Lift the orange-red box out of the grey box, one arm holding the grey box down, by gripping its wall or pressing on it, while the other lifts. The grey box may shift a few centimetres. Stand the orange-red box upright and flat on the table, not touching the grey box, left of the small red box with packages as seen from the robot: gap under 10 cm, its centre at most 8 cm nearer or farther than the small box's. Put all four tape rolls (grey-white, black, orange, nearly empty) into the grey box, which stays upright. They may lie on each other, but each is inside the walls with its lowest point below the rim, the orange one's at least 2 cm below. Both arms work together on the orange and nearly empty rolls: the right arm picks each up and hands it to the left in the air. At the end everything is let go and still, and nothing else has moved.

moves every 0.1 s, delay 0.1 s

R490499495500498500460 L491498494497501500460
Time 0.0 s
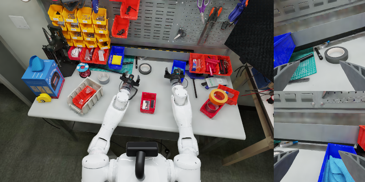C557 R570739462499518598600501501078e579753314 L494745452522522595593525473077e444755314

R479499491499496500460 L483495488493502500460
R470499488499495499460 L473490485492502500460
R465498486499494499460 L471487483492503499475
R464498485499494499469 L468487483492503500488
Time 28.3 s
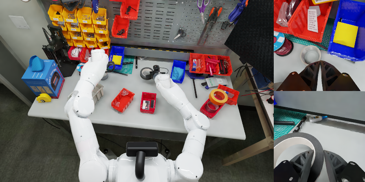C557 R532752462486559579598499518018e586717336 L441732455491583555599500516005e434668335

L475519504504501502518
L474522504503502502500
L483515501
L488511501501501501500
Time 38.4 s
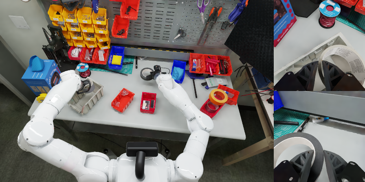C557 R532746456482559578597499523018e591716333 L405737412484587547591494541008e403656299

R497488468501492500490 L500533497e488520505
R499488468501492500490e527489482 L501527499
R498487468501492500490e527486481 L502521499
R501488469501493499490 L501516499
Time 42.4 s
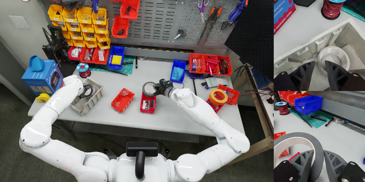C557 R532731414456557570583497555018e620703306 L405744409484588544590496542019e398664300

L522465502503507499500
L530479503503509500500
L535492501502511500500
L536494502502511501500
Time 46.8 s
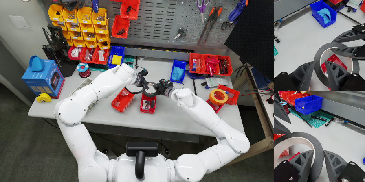C557 R532731414456557570583497555018e620703306 L517723412542580542568503427019e432651323

hold
hold
L501503502500501500518
L501506503500501500518
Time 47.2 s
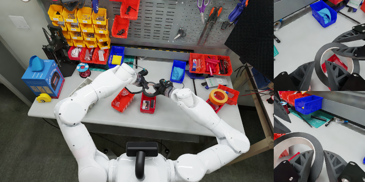C557 R532731414456557570583497555018e620703306 L517723412542580543568504426024e432650323

L500510504499500500509
L501510505
L501510505
L501511504
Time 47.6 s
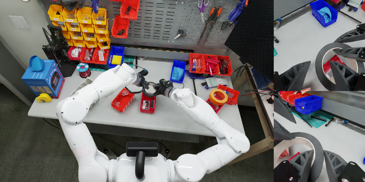C557 R532731414456557570583497555018e620703306 L517726414542580542568503426037e433652324

L502510503
L502509502
L501507502
L501507502e506498501
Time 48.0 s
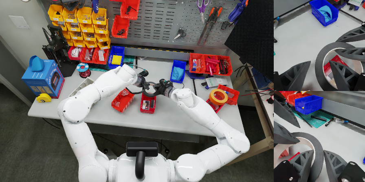C557 R532731414456557570583497555018e620703306 L518729415543580542567503426037e434653326

L501508503e506499501
L501506502
L501504501
L500502500
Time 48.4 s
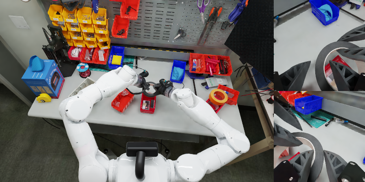C557 R532731414456557570583497555018e620703306 L518732415542580542567503426037e436653326

hold
hold
L500501500500500500463
L500501500500501500463
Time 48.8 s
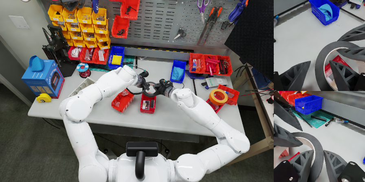C557 R532731414456557570583497555018e620703306 L518732415542580542567503426029e436653326

L500501500500501500478
L500500500500500500483
L500500500500500500483
L500500500500500500483
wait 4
R500500500500500501514
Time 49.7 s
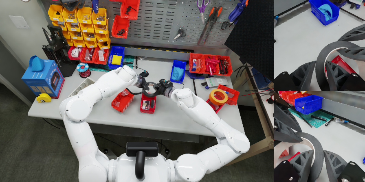C557 R532731414456557570583497555018e620703306 L518732415542580542567503426018e436653327

R500500500500500501511
R500500499500500500508
hold
hold
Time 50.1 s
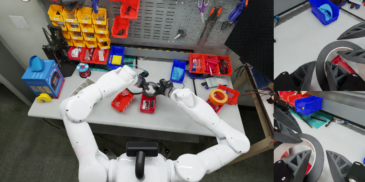C557 R532731414455556570583497555028e620703306 L518732415542580542567503426017e436653327

hold
R504492494
R508482488
R517477488
R523479488500502500500
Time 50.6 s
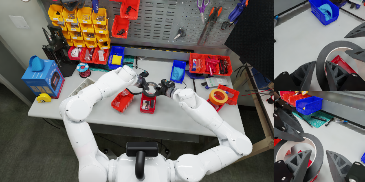C557 R534727411455557569583498556028e622701303 L518732415542580542567503426017e435653326

R530489492499504500500 L490500499500497499490
R533496497500505499500 L479500497500495498490
R536502498499505499500 L469500496500493498490
R535503497499504500500 L466499496500492498490
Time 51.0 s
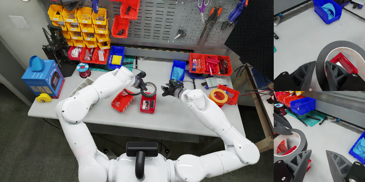C557 R547724408459558571586498551028e625699294 L513732415541580544571502429017e431653324

R537503498498505500500 L465499495501492498490
R538503499498506500500 L465499495501492498490
R537502499499505499500 L466499494500492497490
R537502498499505499500 L466499495500492497490e470510483
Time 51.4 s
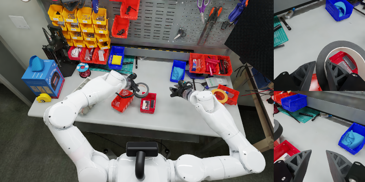C557 R561725407464559572589499545028e627698285 L499733413538579549578501438017e421653318

R537503498498505500500 L465499495501492498490e470512483
R538504498498505500500 L467499494501492497490
R538504498498506500500 L467499494500492497490
R537505498498506500500 L466499495500492497490
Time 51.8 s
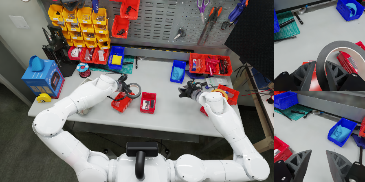C557 R576725406469561573592499539028e628697279 L485733411535577553585498447017e410657310

R537505498498505499500 L466499495501492498490
R538505498498505499500 L465500495501491498490
R538504498498505500500 L466499495500492498490
R538504497498505500500 L466499495500492497490e478521480
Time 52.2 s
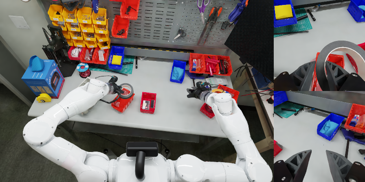C557 R591726405475563573594499533028e628696274 L470733409530576558590496458017e401661302

R538505497498506500500 L466499495501492497490e478524480
R538505497498506500500 L467499495501492497490
R538505497498505500500 L467499495501492498490
R538504498498505500500 L466499495501492498490
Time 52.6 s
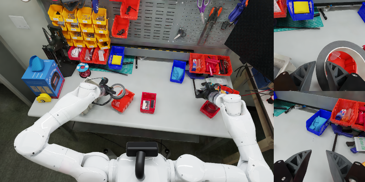C557 R606728404480565574596500526028e628696271 L456733407526575561595494468017e394669294

R538504498498505500500 L466499495500492497490
R538503497498506500500 L466499495501492497490
R538503497498506500500 L466499496501492498490
R538503498499505499500 L467499495501492497490
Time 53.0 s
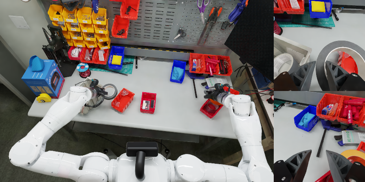C557 R621729402485567573598501519028e628696270 L442734405520574564597491479017e389678286

R538503498499505500500 L466498496501492497490
R537502498498505500500 L467499495501491497490
R537502498498505500500 L466498496501491498490
R535502498499505500500e500496505 L468499495501492497490
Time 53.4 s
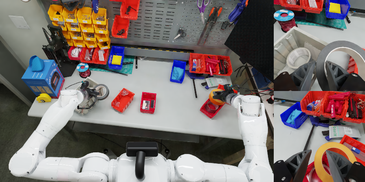C557 R636730401491569572599500513028e628695271 L427734402514573567599489491017e386689280

R533502498499505500500e500496504 L466498496501492497490
R530502498499504500500 L466498497501492497490
R522502500499503500500 L466497497502492497490
R515502500 L466498496501492497490
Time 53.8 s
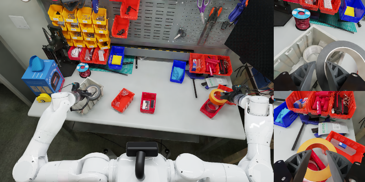C557 R649731400495570571600500507028e628695272 L414734400509572568599485502017e385700275

R506501501 L480498498501495498490e500505493
R507501501500502500500 L485498499501496499490e500500494
R509501501 L482502496500496500490
R512501500499501500500 L482502497500496499490
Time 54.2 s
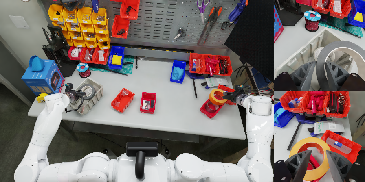C557 R652732400496570571600500505028e628695274 L405734399505571570598483510017e385704273

R512501500499502500500 L486500498500496499490
R511500500 L487500498500497499490
R512501500500502500500 L489500498500497499490
R507500501 L493499499e500496496
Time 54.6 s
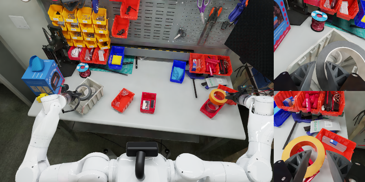C557 R657732399498571570600500502028e628696275 L399734398503571570597482514017e386706272

R502500501 L494499500e499495496
L493501499500499499490
L492501498
L493500498500498499490
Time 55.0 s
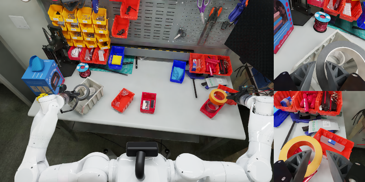C557 R658732399499571570600500502028e628696276 L396734398502571570597481516017e386706271

L492500499
L492500499500498500490
L495500499e500495496
Le500495496
